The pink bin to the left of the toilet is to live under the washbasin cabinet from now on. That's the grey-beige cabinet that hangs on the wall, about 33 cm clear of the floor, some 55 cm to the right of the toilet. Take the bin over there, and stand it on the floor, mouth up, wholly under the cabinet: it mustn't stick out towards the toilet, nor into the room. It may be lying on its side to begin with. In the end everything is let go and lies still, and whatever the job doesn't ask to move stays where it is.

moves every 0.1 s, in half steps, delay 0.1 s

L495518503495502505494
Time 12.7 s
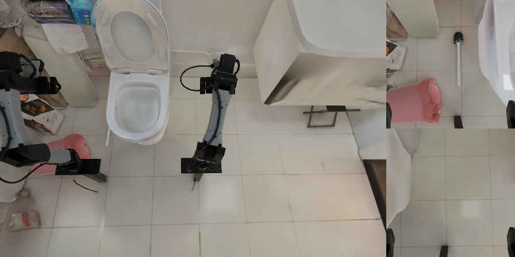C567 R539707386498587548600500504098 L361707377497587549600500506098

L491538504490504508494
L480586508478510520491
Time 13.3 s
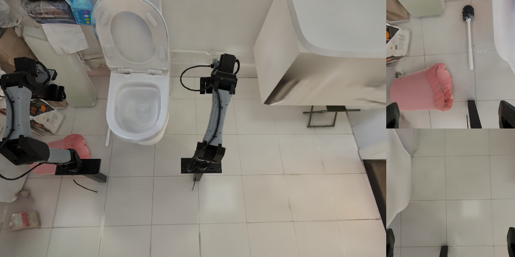C567 R539707386498587548600500504098 L358729377490595531599512497083

L446656524463528552494
L447654520465528552491
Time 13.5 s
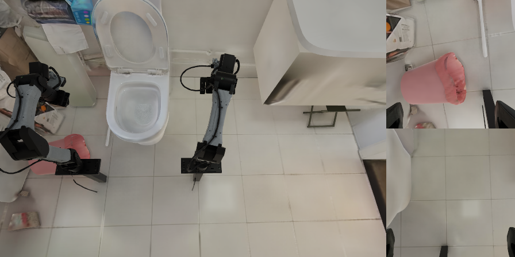C567 R539707386498587549600500504098 L355743378481596519597521488077

L447652520465530552493
L446652516468530551493
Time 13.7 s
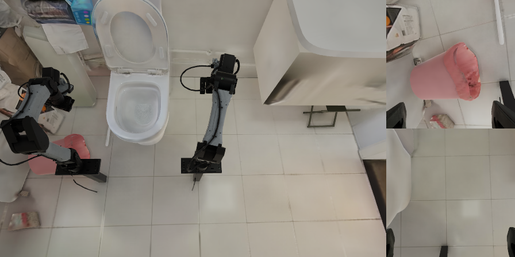C567 R539707386498587549600500504098 L353757378472595510593530478071

L446652514468530551500
L447652510467530553500
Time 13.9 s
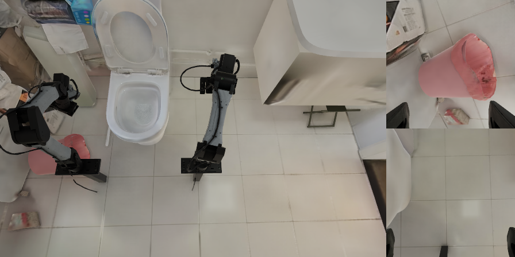C567 R539707386498587549600500504098 L349771378462593502587536467067

L449652509467532553500
L450652505469534553500
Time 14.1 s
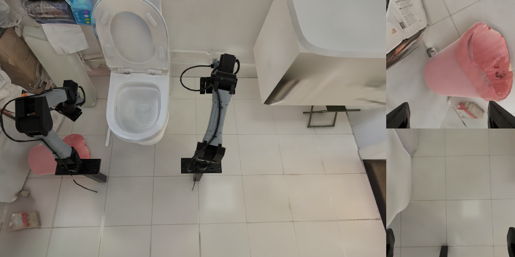C567 R539707386498587549600500504098 L346785377452588495580541456067

L451650501471534553500
L454648497471536553500
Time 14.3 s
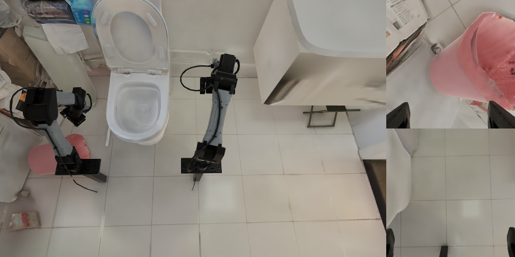C567 R539707386498587549600500504098 L344799376442581490571544445067

L456646494473536554500
L463630493476536552500
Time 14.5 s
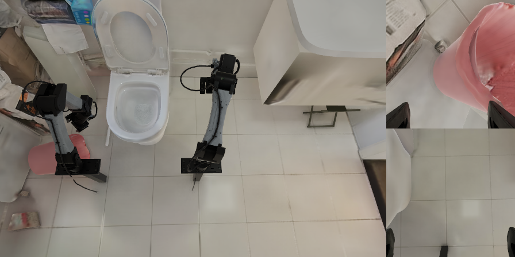C567 R539707386498587549600500504098 L341813373433573488561546435067

L470614498480534549500
L478574510490528541500
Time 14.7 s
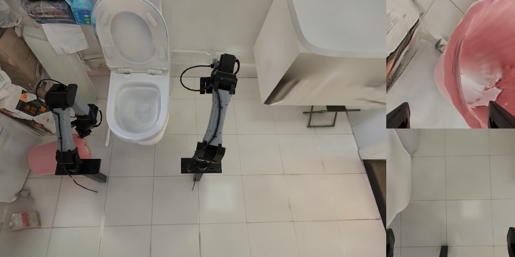C567 R539707386498587549600500504098 L339828370423562489547545424067

L485546513494522531500
L489512512498514522500
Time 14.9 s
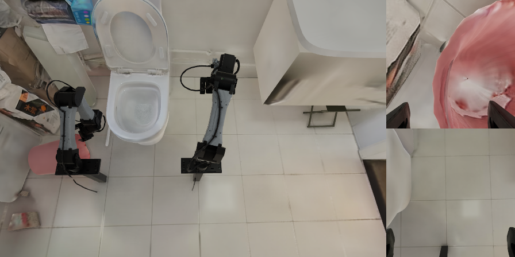C567 R539707386498587549600500504098 L338833370419558492541546421067

L490498508497508516500
L494492501494504511500
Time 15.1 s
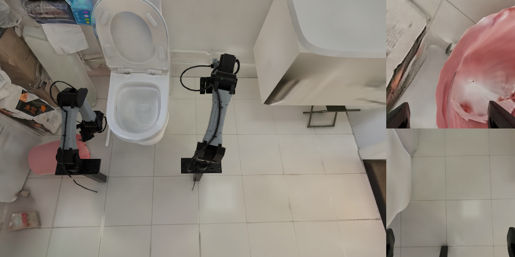C567 R539707386498587549600500504098 L337835372416554496536550421067

L495494493492504509500
L496496489490502508500
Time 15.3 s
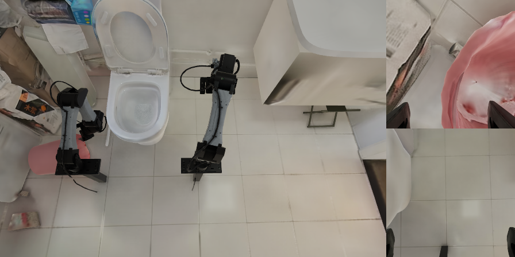C567 R539707386498587549600500504098 L337834373416554497535551422067

L497496485488502508500
L497498485489502506500
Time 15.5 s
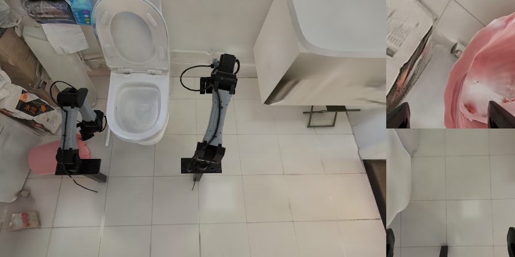C567 R539707386498587549600500504098 L337834373415553497535551421067

L499500485491502504500
L498500489494500501500
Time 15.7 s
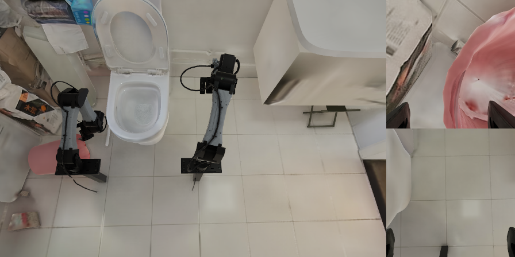C567 R539707386498587549600500504098 L337834372414551496533550420067

L499500494
hold
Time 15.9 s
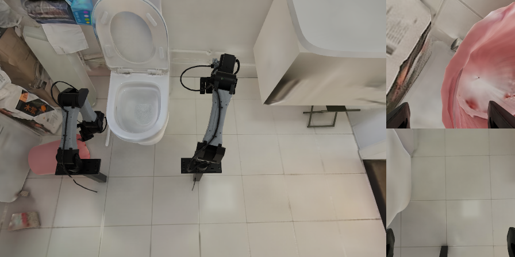C567 R539707386498587549600500504098 L337834371414551495533549419066

hold
hold
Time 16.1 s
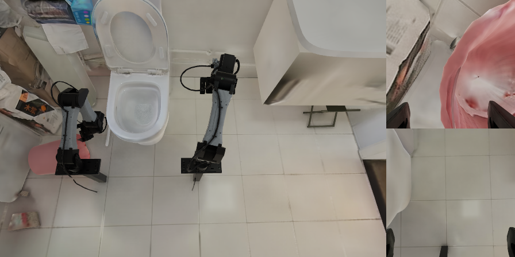C567 R539707386498587549600500504098 L337834371414550495533548419066

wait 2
L486500497503496507500
L473498495504492513500
L453502491505492515500
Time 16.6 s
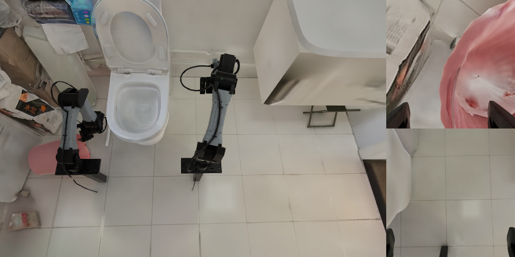C567 R539707386498587549600500504098 L336834371413550495533548419066

L435506487506492513500
L436506492506496509500
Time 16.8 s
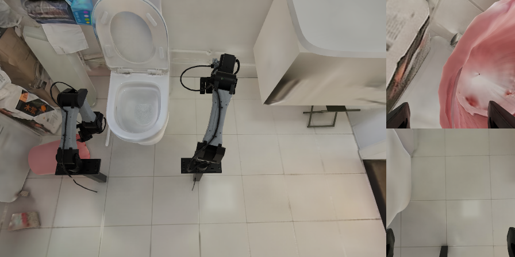C567 R539707386498587549600500504098 L333835370412547493533550420066

L445506500507500507500
L460504508505504505500
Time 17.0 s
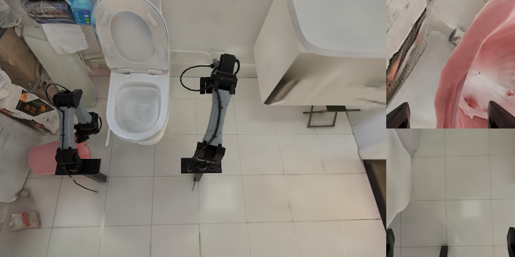C567 R539707386498587549600500504098 L328835368412546490535550421066

L467504514507504503500
L479500516507504503460
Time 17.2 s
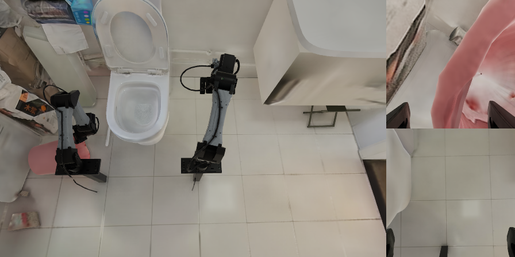C567 R539707386498587549600500504098 L325836368411545491534551421066

L486498511506502503460
L495498507504502503460
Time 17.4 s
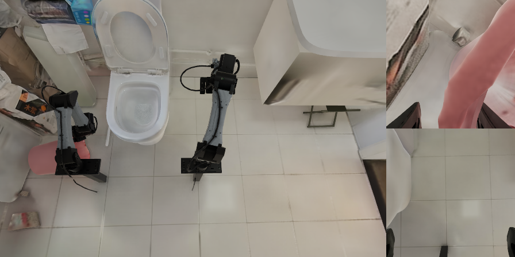C567 R539707386498587549600500504098 L323836369411545492533551421038

L495500503504502501473
L496500501504500501483
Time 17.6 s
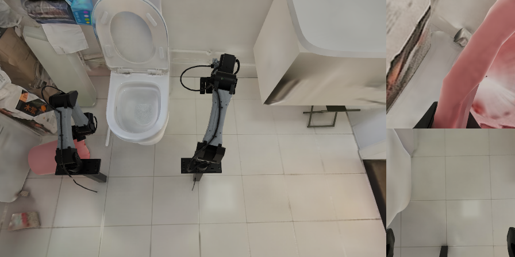C567 R539707386498587549600500504098 L323836369411544493532552421011

hold
hold
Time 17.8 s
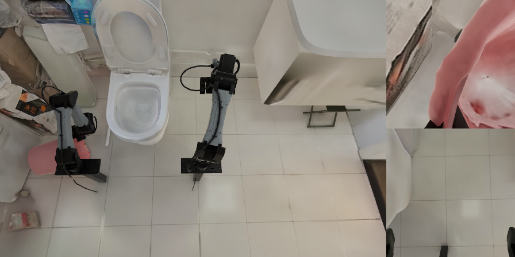C567 R539707386498587549600500504098 L323836369411544493532552421005

hold
hold
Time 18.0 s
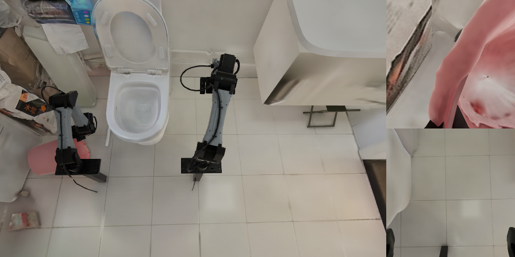C567 R539707386498587549600500504098 L323836369411544493532552421005

hold
hold
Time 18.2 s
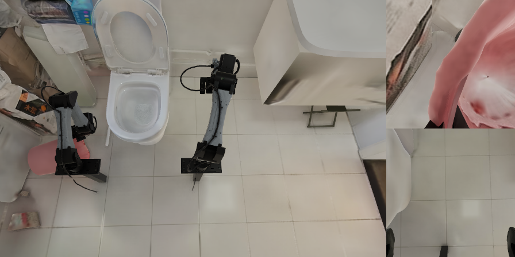C567 R539707386498587549600500504098 L323836369410544493532552421005

hold
L504482501504500499496
L507464503507498497496
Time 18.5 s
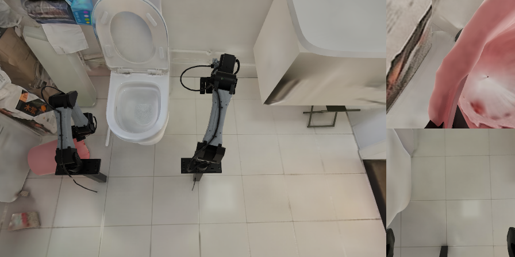C567 R539707386498587549600500504098 L323836369410544493532552421005

L514418511518498493496
L519372528527496489496
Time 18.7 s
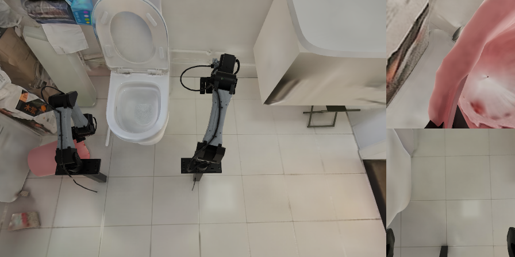C567 R539707386498587549600500504098 L324834366412547493534552422005

L525328539536496491496
L528312542540496492496
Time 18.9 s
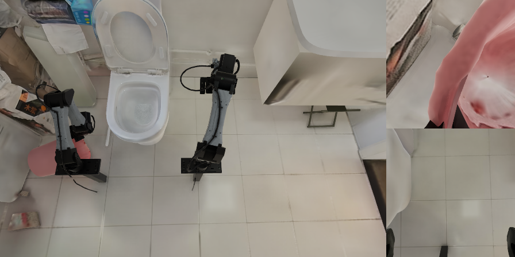C567 R539707386498587549600500504098 L325825367414550495537556426005

L537316530538498491496
L540324512535498488496
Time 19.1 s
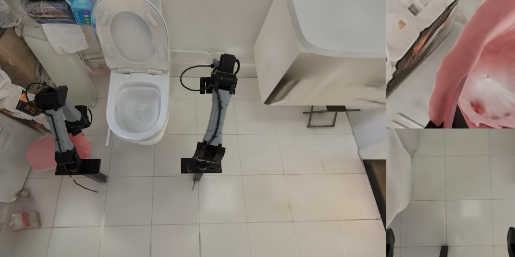C567 R539707386498587549600500504098 L327810372415553501539565435005

L541330500533500488496
L542330496535502488496
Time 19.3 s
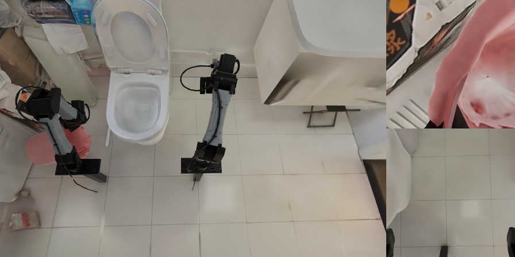C567 R539707386498587549600500504098 L330796374417555508541571443005

R494500497 L542328494539504487496
R489498496504500501500 L542326496541504488496
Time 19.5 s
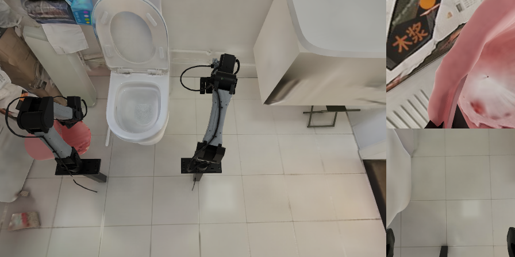C567 R539707386498587549600500504098 L333782374419557516544576451005

R474496487507502503500 L542326494545506486496
R461492480511504504500 L542324496547508487496
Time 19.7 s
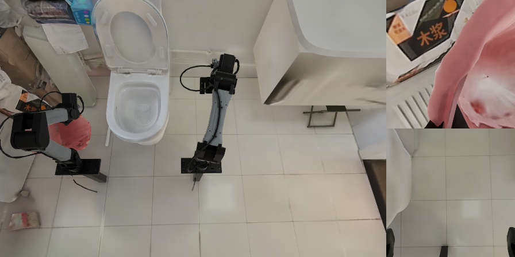C567 R538708386498587549600500504098 L336769374421557524546580461005

R445486469519506508493 L543316500553512488496
R436482463524510511493 L546308505561514489496
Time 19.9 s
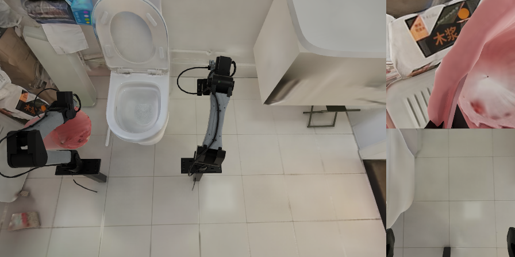C567 R534708384496586551600501505097 L339756374424556533548582469005

R433482458526512513492 L556306503567516491496
R432482460530514516500 L567304501571518489496
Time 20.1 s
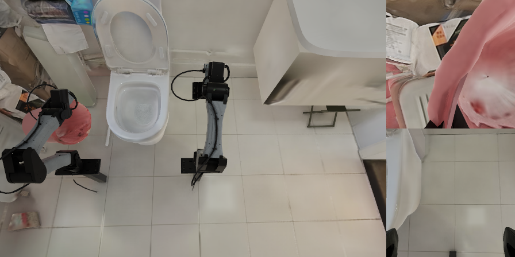C567 R526706379493582557600504507090 L343740374428551547549586482005

R441484468529516518493 L583312502576522484496
R448486474527518519495 L593316502581524481496
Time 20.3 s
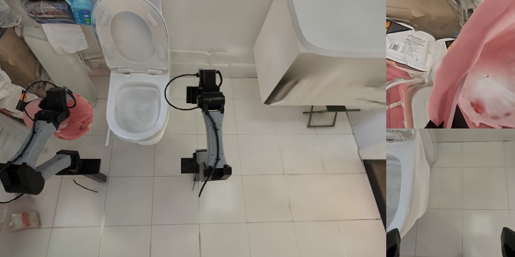C567 R521706375490578561599507508087 L349731374432547556549586488005

R457486481527520519493 L607334507583524471496
R462488488527518519500 L616346510585522463496
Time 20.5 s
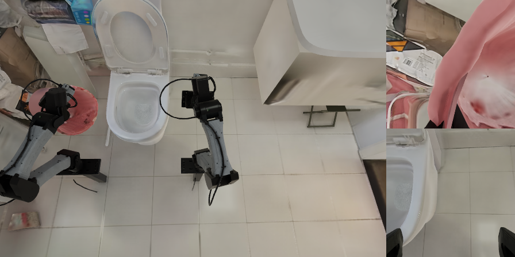C567 R516705372487574566599511508082 L357721375440540569552585496005

R465492491527518519494 L632364513583522451496
R466490495526518521500 L642372515581520440496
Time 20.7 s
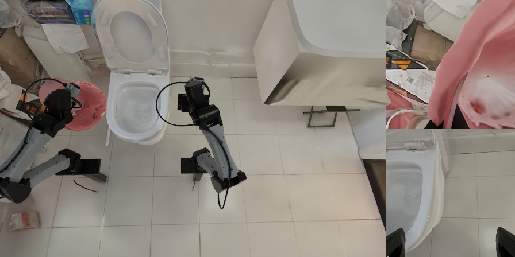C567 R511706369483570570599515509078 L369715377450533580556583500005

R466488497526518521494 L651386517575516429496
R467490502526520521495 L656396516568514422496
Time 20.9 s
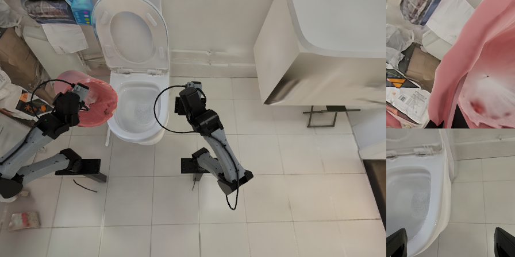C567 R506706366479564574598520510074 L386710379465526590565576504005

R473490505524520521493 L659410513559512418496
R479488504524520521495 L659420511549512414496
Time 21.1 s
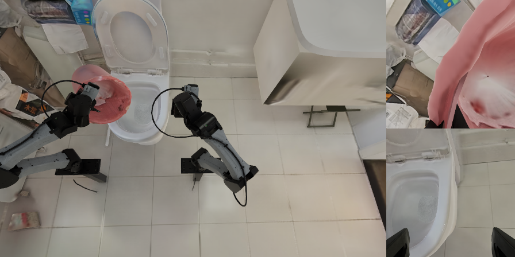C567 R503707366478561576597522511071 L397710380472523593571570504005

R486484508523518519500 L659420513537510414496
R489486506521516516500 L666428516525514413496
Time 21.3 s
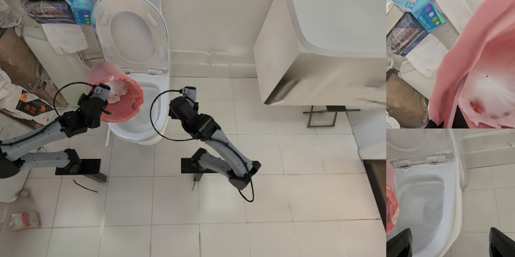C567 R501707365476557579596525510067 L410711381479521596578563503005

R497486507516516513500 L655430520514514419496
R499486506514514511500 L644432524504516425496
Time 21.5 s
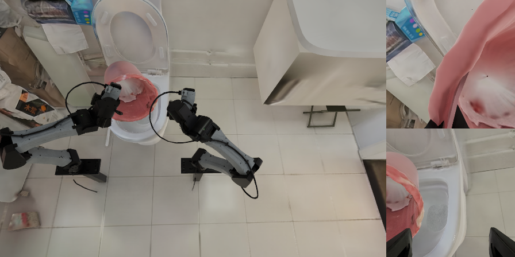C567 R499707365476553581595528510067 L424711383486522597584554500005

R505486507511512508500 L608432519502514435496
R507490507507510505500 L579436513500512447496
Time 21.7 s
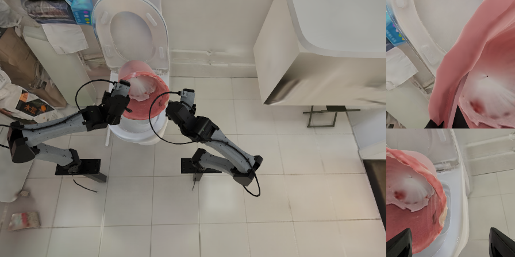C567 R498706365476551583595530509067 L435710386492525596590544496005

R509492508506508503500 L543440500502508458496
R507492505506506503500 L523440496505504464496
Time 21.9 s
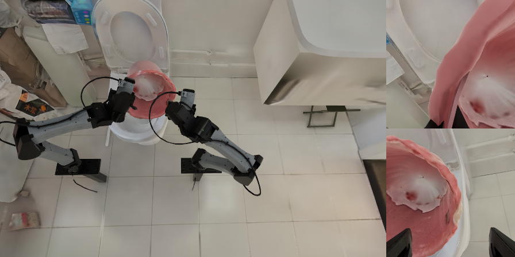C567 R498706365476550583595531508067 L440710387496528596592538492005

R507492505506506501500 L513438496508500467496
R506494503504506501500 L511436496512500468496
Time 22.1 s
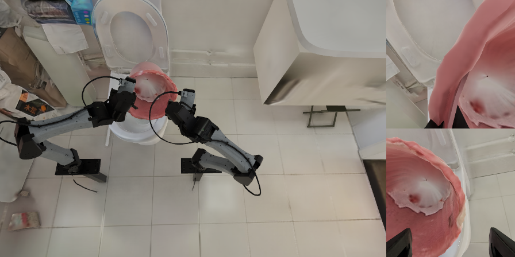C567 R499706365477549584595531508067 L441711387497530595592537490005

R504498503 L513432498513500466496
L513430498515500466496
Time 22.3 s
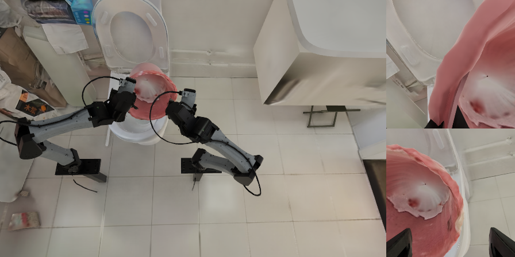C567 R499705366478548585595531506067 L441711387497531595592537490005

L511432498514500468496
L507444497511500474496
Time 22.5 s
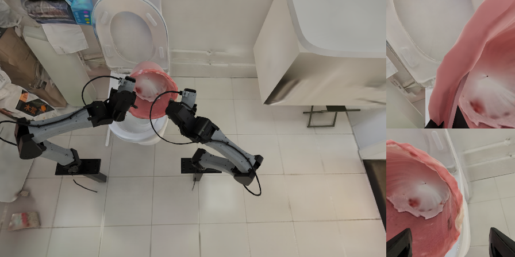C567 R500705366479548585595532506067 L442709387499530596594533491005

L501460496508500481496
L496474497506498491496
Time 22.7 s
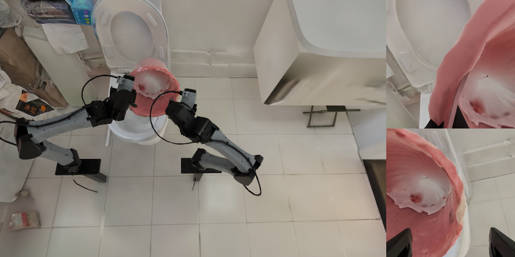C567 R499705366479548585595532506067 L443705387501527596596527492005

L496488499
hold
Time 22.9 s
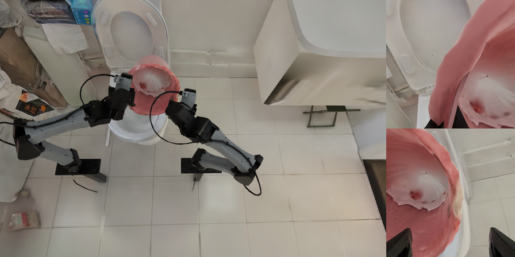C567 R499705366479548585595532506067 L443703387502525597597524492005

L496504501
L496504501
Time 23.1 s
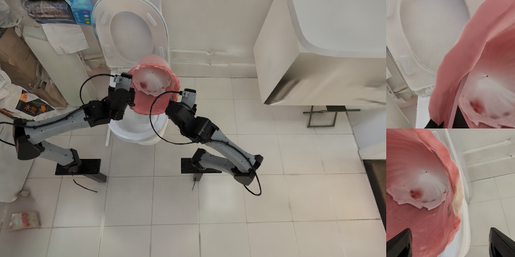C567 R499705366479548585595531506067 L443702387502525597597523492005

L496504501
L498504500
L498504500
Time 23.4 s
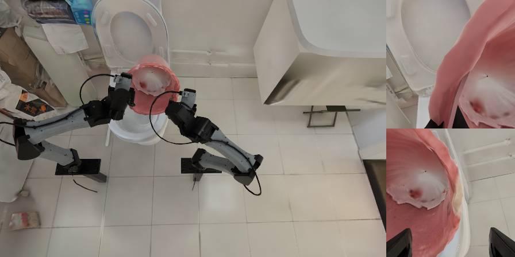C567 R499705366479548585595531506067 L443702387501525597597523493005

L500504500
L500506500
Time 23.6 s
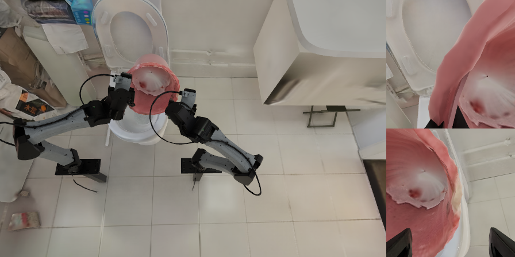C567 R499705366479548585595531506067 L443702387501525597597524493005

L500506500
L500506500
R502506513498498500500 L500506500
